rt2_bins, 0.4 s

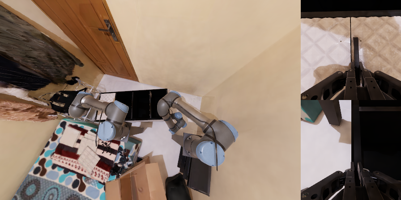R 229 -75 342, -10 49 -87, 98 20 0, 11. L 264 901 336, 9 -43 -90, -98 -20 0, 11. Camera 71 -20 1598, 31 15 -94, 18 -98 -10

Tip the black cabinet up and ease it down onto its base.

0 128 128 128 128 128 128 225 127 128 132 129 124 128 254
